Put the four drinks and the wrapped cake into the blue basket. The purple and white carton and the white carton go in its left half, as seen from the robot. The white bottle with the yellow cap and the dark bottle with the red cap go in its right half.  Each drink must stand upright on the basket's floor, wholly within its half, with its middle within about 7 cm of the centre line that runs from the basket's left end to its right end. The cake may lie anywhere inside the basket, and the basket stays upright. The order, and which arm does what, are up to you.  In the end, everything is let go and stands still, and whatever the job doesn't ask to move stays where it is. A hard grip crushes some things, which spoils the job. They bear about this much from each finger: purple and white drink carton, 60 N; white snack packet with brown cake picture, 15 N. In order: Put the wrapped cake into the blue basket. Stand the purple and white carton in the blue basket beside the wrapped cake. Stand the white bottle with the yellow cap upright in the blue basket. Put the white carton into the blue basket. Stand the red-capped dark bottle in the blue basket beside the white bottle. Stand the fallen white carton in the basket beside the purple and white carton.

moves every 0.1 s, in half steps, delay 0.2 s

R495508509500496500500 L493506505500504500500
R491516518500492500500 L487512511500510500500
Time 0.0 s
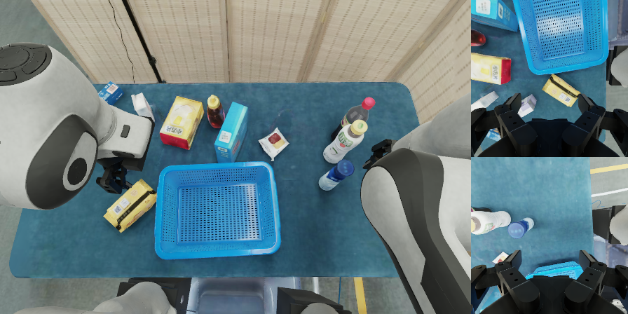C568 R570634284499600501485501401085e554551166 L441636297498600502487502401085e431551179

R475538543500484500500 L470532527500522500500
R466554561500478500500 L460546538500530500500
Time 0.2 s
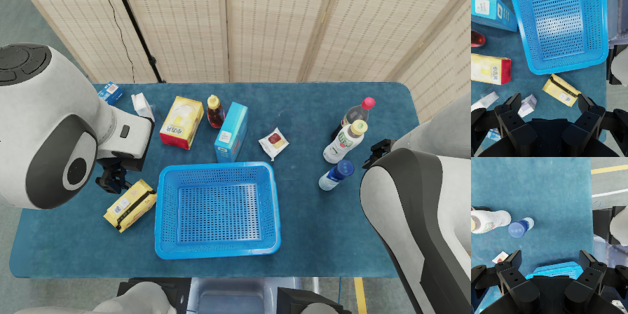C568 R570635285499600501488501401085e555550168 L440637298498600502484502401085e430551180

R456574581500472500500 L446568547498536499500
R455582587500470500500 L442578551501542498500
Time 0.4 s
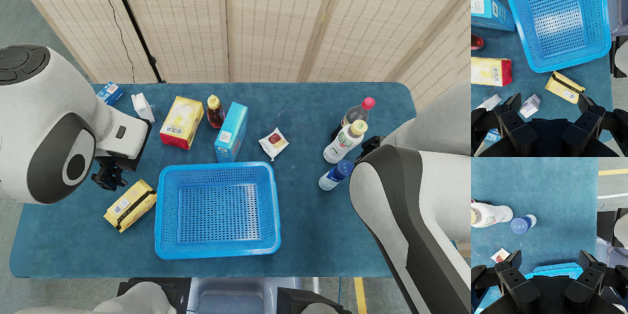C568 R566641291500600501496501400085e556547175 L436641301499600502473502404085e430549184

R453586591499468502500 L439584556501544498500
R453584591499468502500 L439584556500544500500
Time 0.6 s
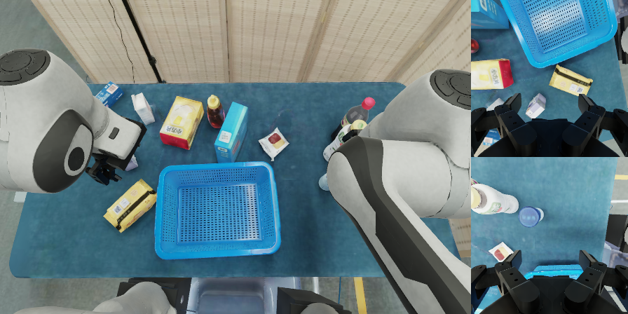C568 R562650300500600501508501400085e558544187 L430649306499600502458501409085e429546193

R453582591500468500500 L439582556498544499500
R451584590500468500500 L440582559500544500500
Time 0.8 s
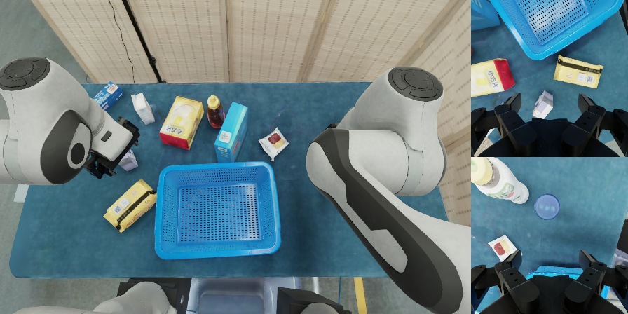C568 R557659309499600500520501402085e558543201 L424658311500600502444501417085e428544203

R451584590500466500500 L439582556501542498500
R454584593500466500500 L443582554501542498500
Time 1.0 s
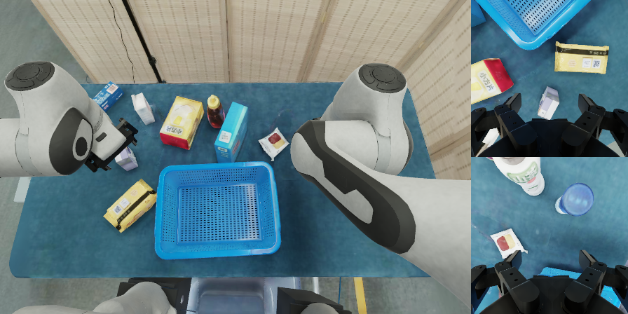C568 R551667317499600500532501405085e557545215 L417667317500600501431501428085e428543215

R455584591500468500500 L450570548498538499500
R453584591500468500500 L456560545498532499500
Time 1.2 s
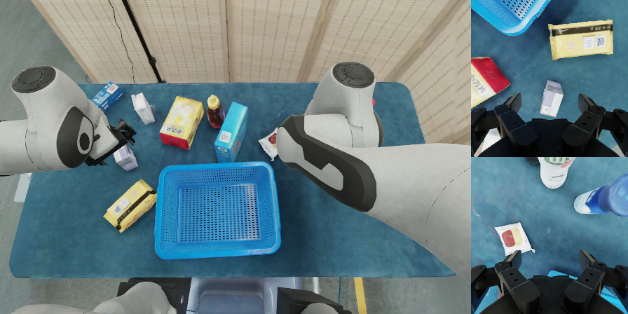C568 R547676327499600500544501410085e556548228 L412675322501600501420501439085e429544227

R459574580501472498500 L474538532500522500500
R465564572501476498500 L483524520501512498500
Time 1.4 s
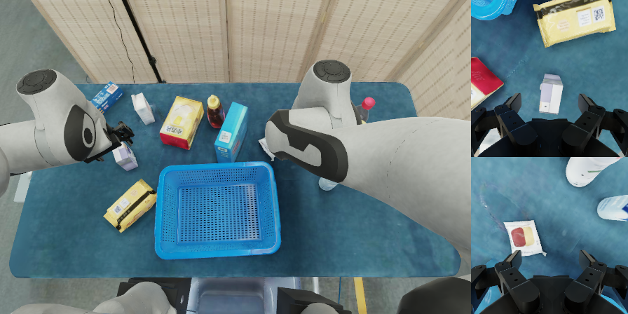C568 R541685335499600500554501416085e555554240 L407682327500600500414500450085e430546237

R475540548500482500500 L493508505
R486526531500490500500 L498502504
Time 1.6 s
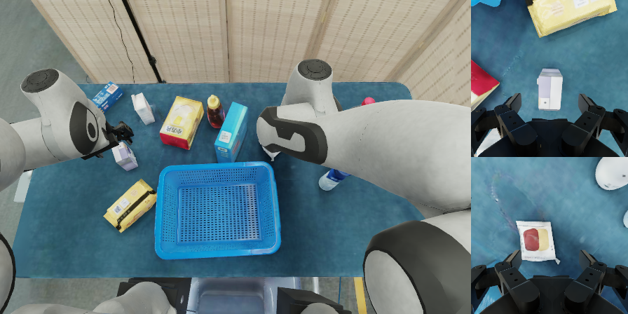C568 R537692343500600500562501421085e554559249 L405685329500600500411500454085e431548241

R498508512
hold
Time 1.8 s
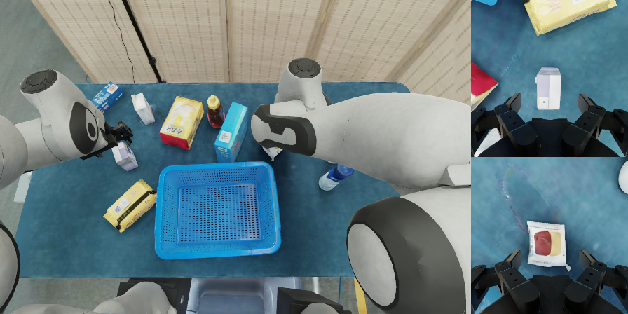C568 R536695346499600500565501424085e553562253 L405685329501600500411501454085e431548242

hold
hold
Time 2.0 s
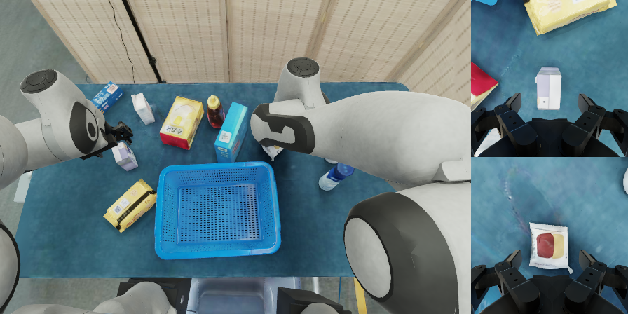C568 R536695346499600500565501424085e553562253 L405685329501600500411501454085e431548242

R497510501
R497520501
R497546501
R498564504
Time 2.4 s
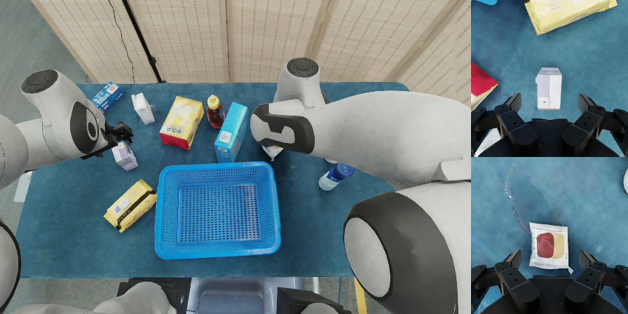C568 R535697346499600500565500424085e553563254 L405685329501600500411501454085e431548242

R498564504
R500550504
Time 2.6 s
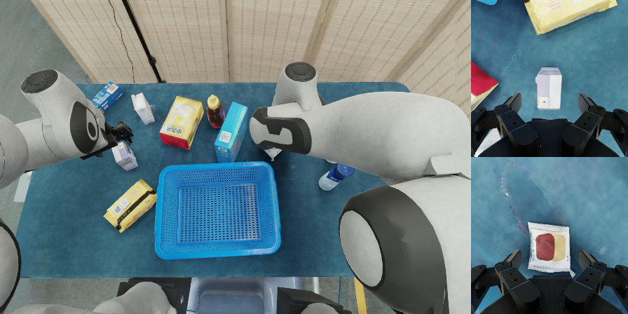C568 R535703346499600500565500424085e553566257 L405685329501600500411501454085e431548242

R501526503
R501516503
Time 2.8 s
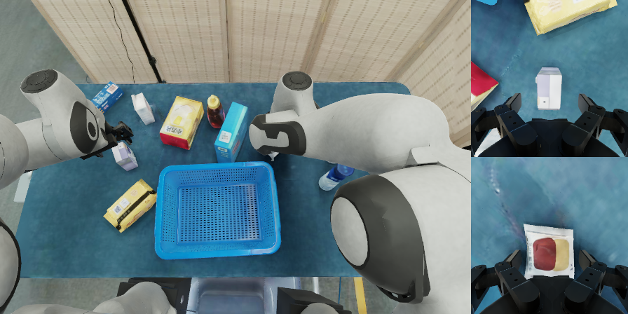C568 R535709346499600500565500424085e552569260 L405685329501600500411501454085e431548242

R501508503500502500488
R501504503500502500488
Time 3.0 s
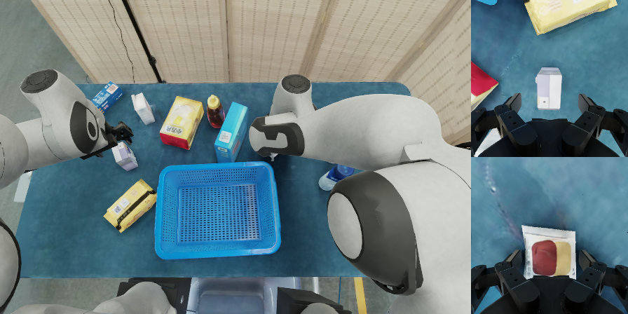C568 R535711346499600500565500424085e552570261 L405685329501600500411501454085e431548242

R501502503500500500490
hold
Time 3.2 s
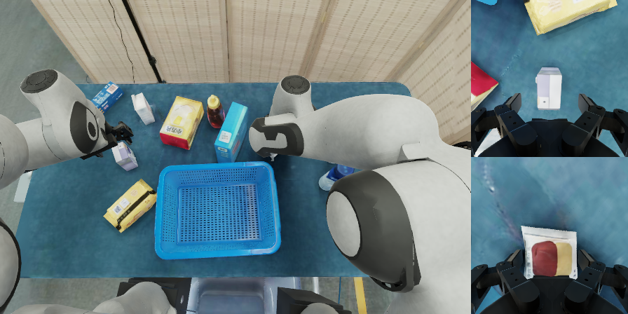C568 R535711347499600500564500423074e552570261 L405685329501600500411501454085e431548242

R500490500
R500478500
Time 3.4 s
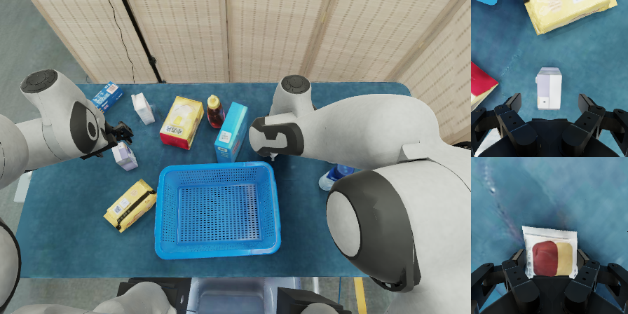C568 R535711347499600500564500423073e552570261 L405685329501600500411501454085e431548242

R500444500
R499420497
R500408496
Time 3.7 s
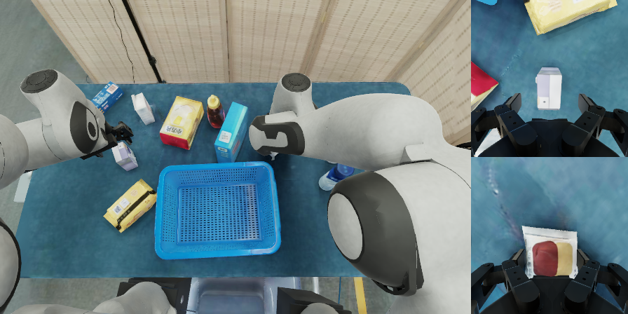C568 R535706347500600500564500424073e552568259 L405685329501600500411501454085e431548242

R500414496
R502444496
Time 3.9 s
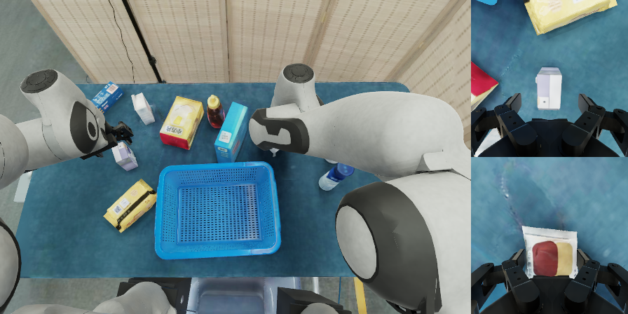C568 R535696347500600500564500424073e553563254 L405685329501600500411501454085e431548242

R499464497
R499490497
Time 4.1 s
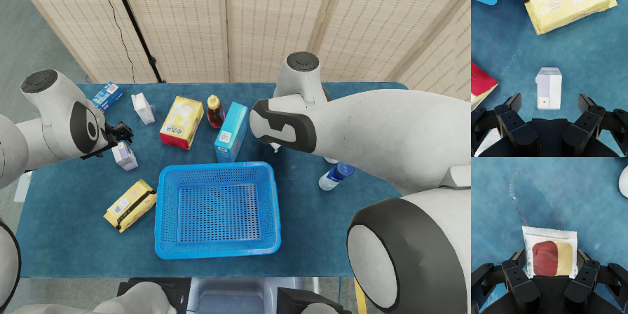C568 R535689347500600500564500424073e553560251 L405685329501600500411501454085e431548242

hold
hold
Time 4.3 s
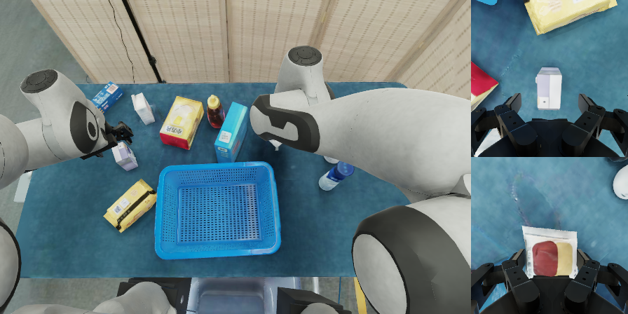C568 R535687347500600500564500424073e553559250 L405685329501600500411501454085e431548242

hold
hold
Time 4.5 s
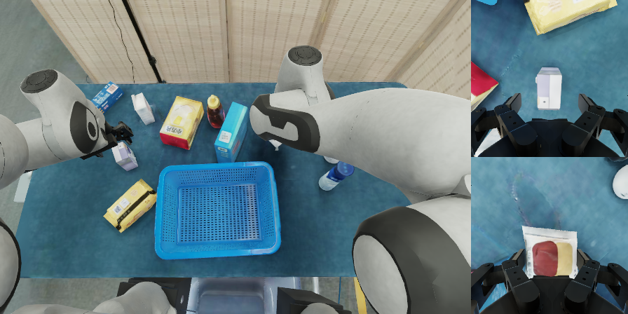C568 R535687347500600500564500424073e553559250 L405685329501600500411501454085e431548242

R498494490500496500500 L502510501500502500500
R498490478 L502522501
R494476452500488500500 L501540503502504501475
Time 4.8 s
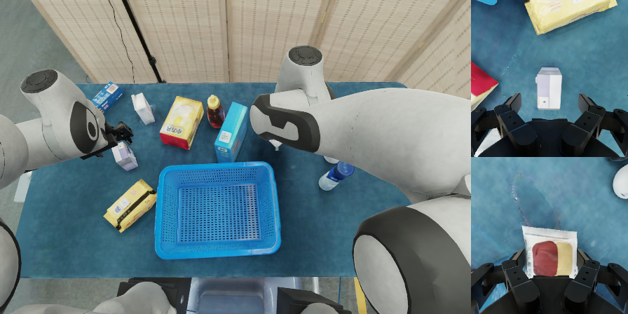C568 R535687346499600500565500424073e553559249 L405685329501600500411501455085e431548243

R492468433500480500500 L501550503502504501475
R481460407500474500500 L502540501500500500478
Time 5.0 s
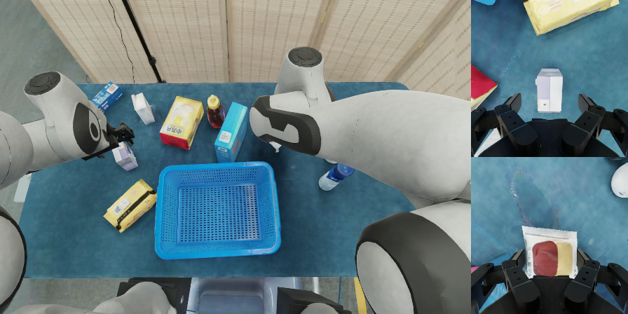C568 R534685342500600499568500427073e554557245 L405689329501600500410501456082e431549246

R473460396502470501500 L500524500500500500487
R461472389502466501500 L498504504502500501460
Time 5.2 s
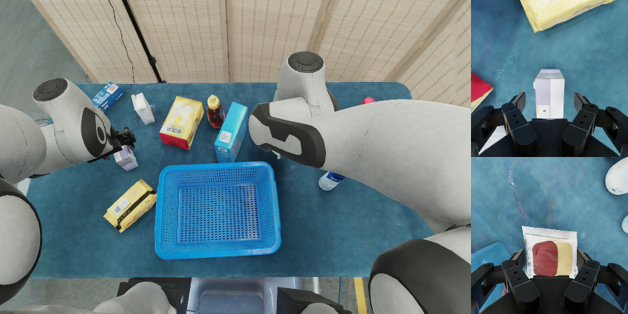C568 R533681334500600499575499434073e554552238 L405694329501600500410501456064e432551249

R453486390502464501500 L499500502502500501460
R440500399500464500500 L500502500500500500460
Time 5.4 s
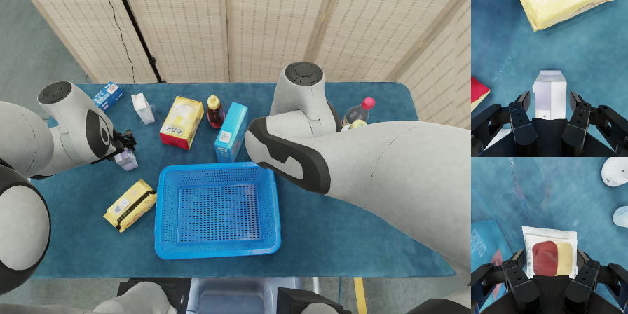C568 R529678322500600500583500444073e553548229 L405695329501600500410501456056e432551250

R432500406500464500500 L500502500500500500460
R422510416500464500500 L500500500500500500461
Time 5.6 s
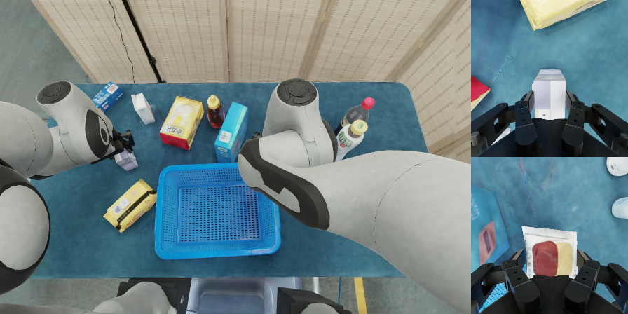C568 R523678311500600499590500456073e552546221 L405695329501600500410501456039e432551250

R418520424501464503500 L500502500500500500462
R412542434501466503500 L500502500500500500462
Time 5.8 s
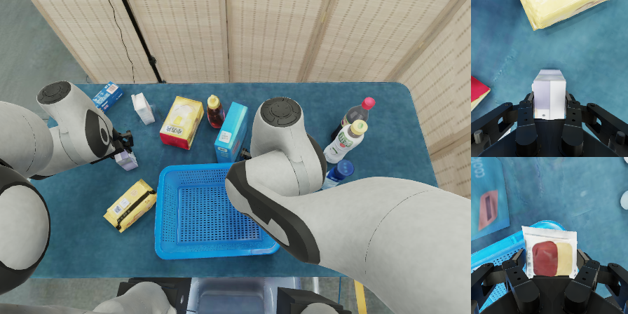C568 R515678302501600499595499469073e551545217 L405695329501600500410501456038e432551250

R411554445501468503500
R407564458500470500500
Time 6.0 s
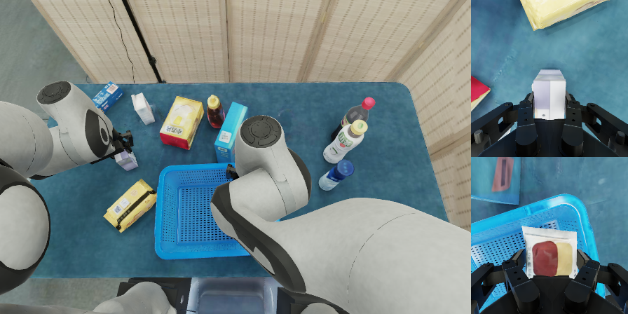C568 R506682295500600499598500482073e549545216 L405695329501600500410501456038e432551250

R406566465500470500500
R426574477500478500500
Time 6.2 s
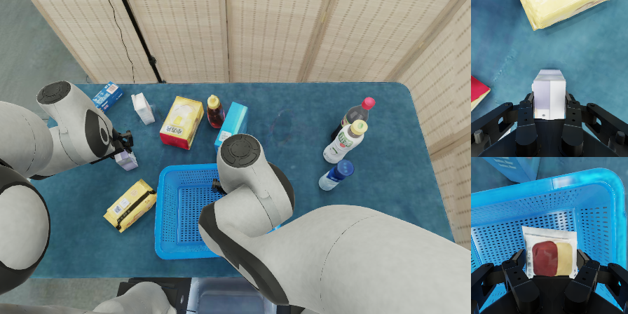C568 R496688289499600499600501494073e546547221 L405695329501600500410501456038e432551250

R446582488500486500500
R476576499503494499500
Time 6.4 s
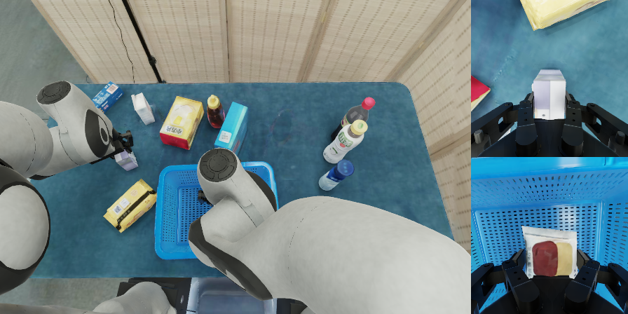C568 R487695286499600499600501503073e542550228 L405695329501600500410501456038e432551250

R487560504
R498532504
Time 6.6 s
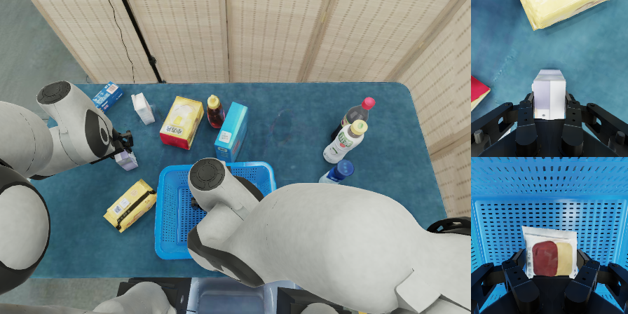C568 R484704285499600498600501506073e539553236 L405695329501600500410501456038e432551250

R499520502
R498508504
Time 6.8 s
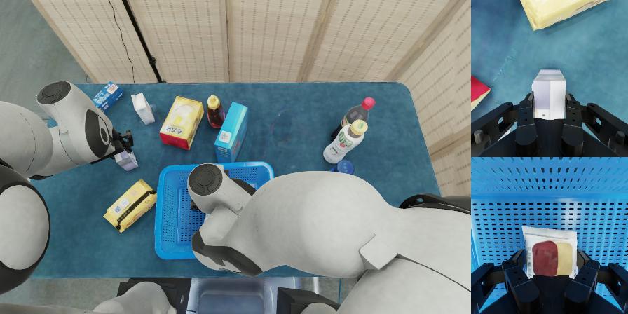C568 R484708285500600499600500506073e537556239 L405695329501600500410501456038e432551250

R497504501
hold
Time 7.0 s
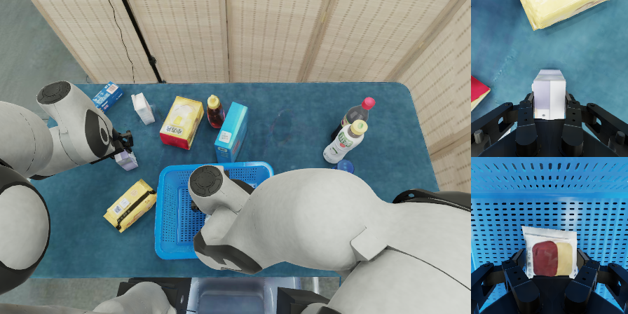C568 R484709285500600499600500505073e537556240 L405695329501600500410501456038e432551250

hold
hold
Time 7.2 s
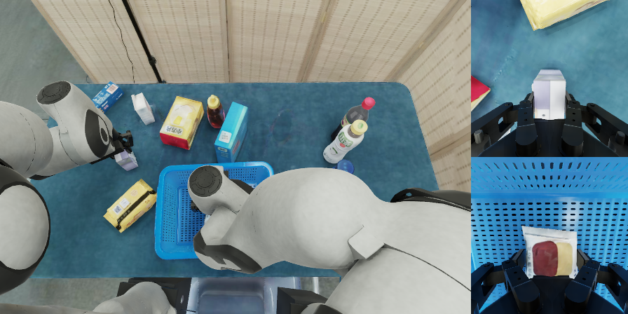C568 R484709285500600499600501505073e537557240 L405695329501600500410501456038e432551250

R501500503500498500512 L501490498
R499500502500498500512 L503478499
R499486502500500500510 L511444492502502501490
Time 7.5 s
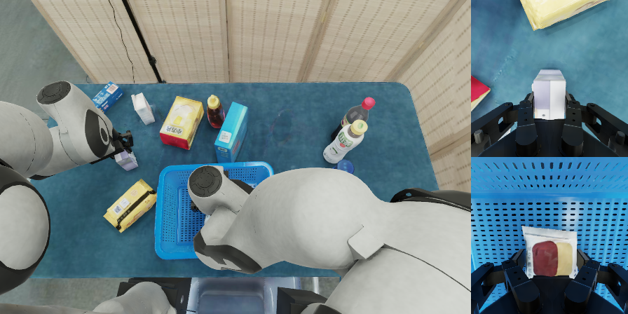C568 R484709285500600499600500506075e537557240 L405695329501600500410501456038e432551250

R500474500 L518416487
R506438501 L548404464500508500490
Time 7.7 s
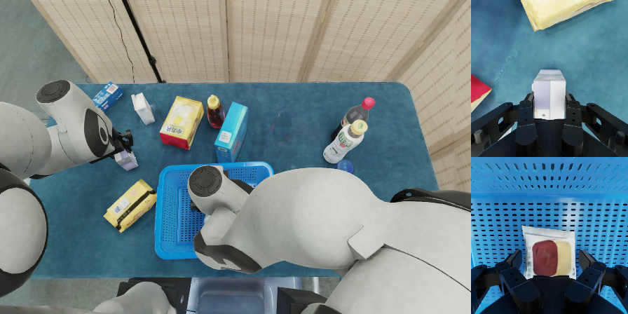C568 R483709286499600500600501506085e537556240 L406691329501600500410501457038e431550246

R511412501 L569410450498514499490
R536402514 L587420441500516500490
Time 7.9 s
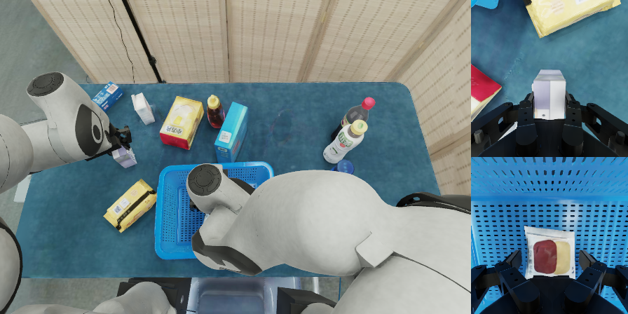C568 R483704286499600500600501506085e539554236 L409681327501600501409501459038e430546236

R558410523 L587422441502516501490
R592432539497498501500 L589432438501516503490
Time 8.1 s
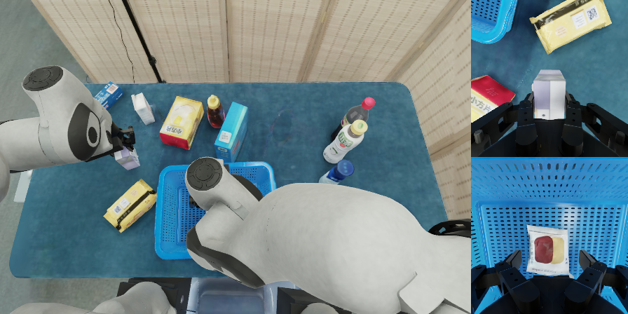C568 R486693287500600500600500506085e543549228 L419673321502600500406502465038e429544224

R607442546 L593440438499518502490
R614448550498496499500 L599464434500520500490
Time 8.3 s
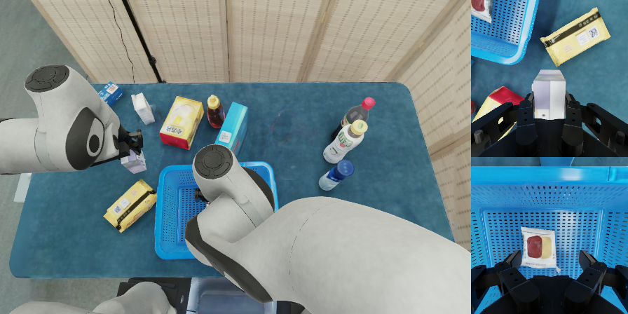C568 R494685292500600500600500506085e546546220 L428665315501600500404502471038e428543212

R611448551 L602482434502520501490
R609448550 L597512435502516501490
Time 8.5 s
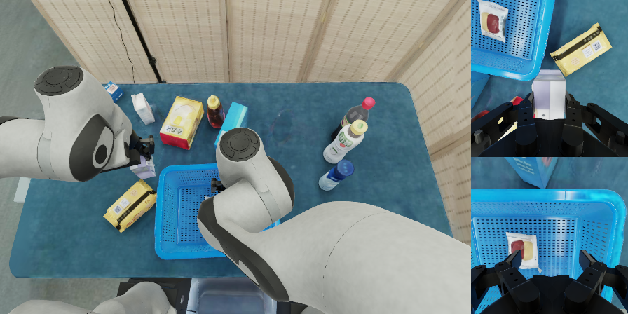C568 R507680297500600500600500507085e549545215 L438661309501600500402501479038e426544204

R610446553 L589526442500514500490
R610448553499498502500 L566564460501512498490
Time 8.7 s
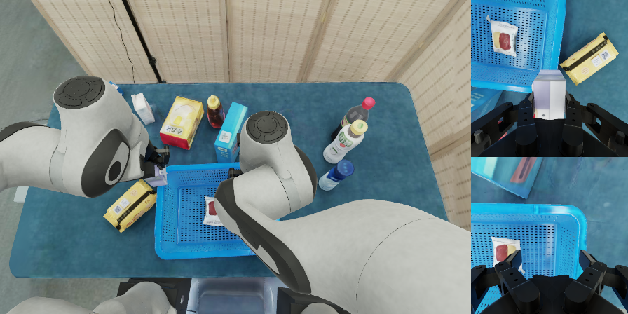C568 R518675303500600500600500508085e552544212 L449661302500600500401500486038e425545199

R610446553 L552592469503510499490
R610448553497496501500 L535614480503506499490
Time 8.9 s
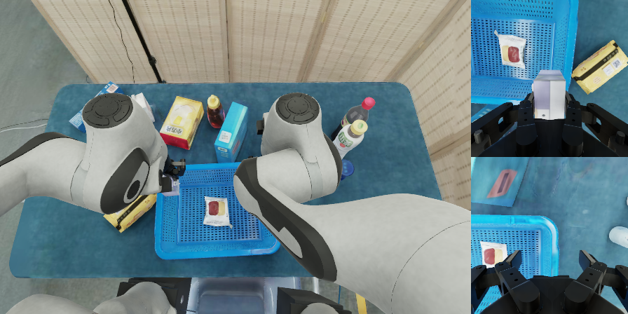C568 R530669309500600500600500508085e554544210 L457666297501600499400501491038e426545200

R610446553 L528608490
R609448554 L514578498501502498490
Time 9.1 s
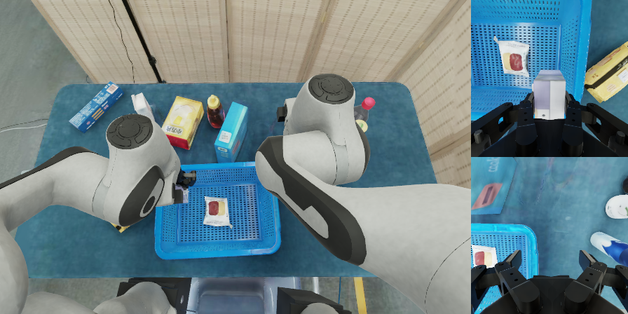C568 R542664314500600500600500509085e555544210 L460679294501600500400501494038e429544208

R609450554500498500500 L507558499
R611460555 L504530500
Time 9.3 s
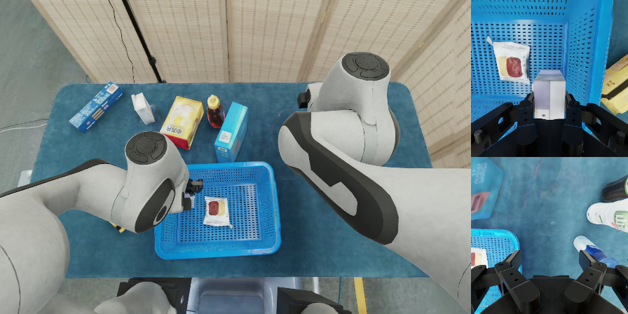C568 R553658320500600500600500509085e557544212 L462688294501600500400501494038e433543217

R615466557498496499500 L502518501
R602484551 L502506501
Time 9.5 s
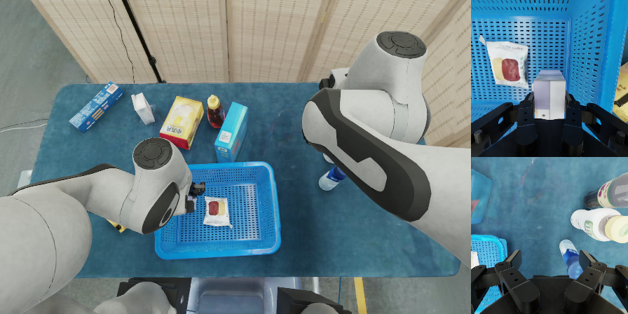C568 R565653325500600500600500510085e559544215 L462692294501600500400501494038e436543222

R589496546
R555502529
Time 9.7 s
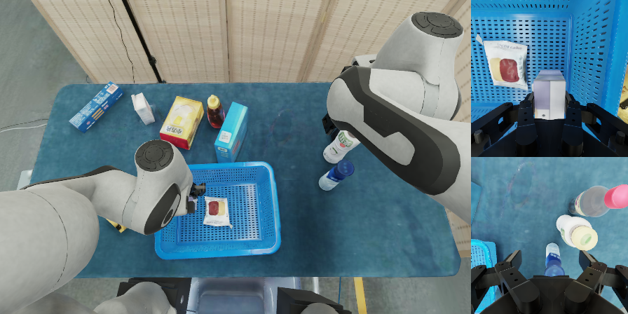C568 R577651331500600500599500511085e561545219 L462693294501600500400501494038e436544224

R535500518
R510498507
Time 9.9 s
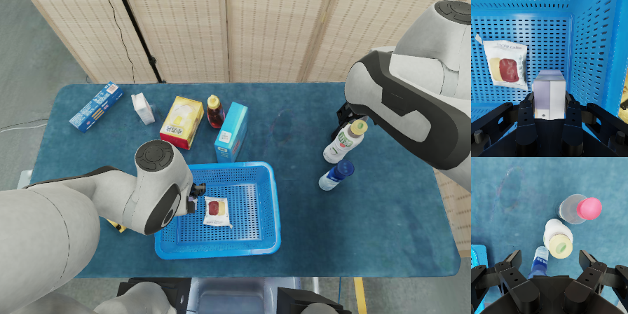C568 R584652335500600499599500511085e563546223 L462693294501600500400501494038e436544224

hold
hold
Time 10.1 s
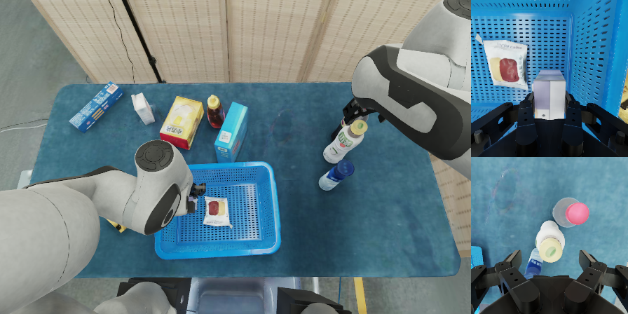C568 R585651336500600499599500511085e563547225 L462693294501600500400501494038e436544224

hold
hold
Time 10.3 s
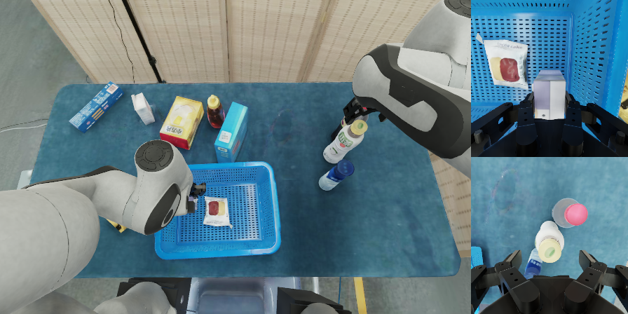C568 R585652335500600499599500511085e563547225 L462693294501600500400501494038e436544224

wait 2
R499510497 L500500500500500500518
R500520496501498503500 L500500500500500500518
R500538496501498503475 L500486500500500500518
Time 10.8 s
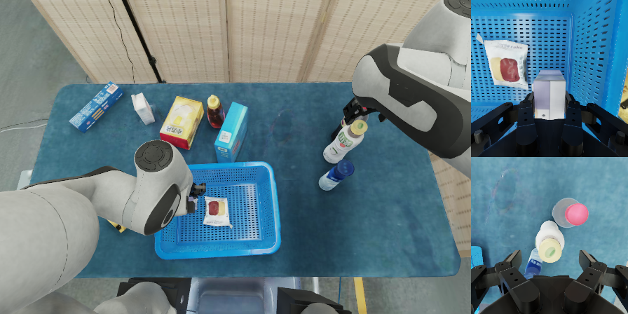C568 R585652335500600499599500511085e563547225 L462693294501600500400501494038e436544224

R502546496502500501475 L500474500500500500512
R500536500500500500478 L495444504
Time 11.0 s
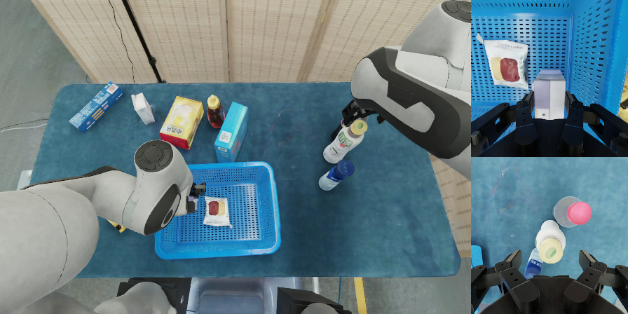C568 R585655335499600499599501512082e564547226 L463692294502600500400502494053e435543222

R499522502500500500487 L491424509
R499506502500500500460 L473430535495496502529
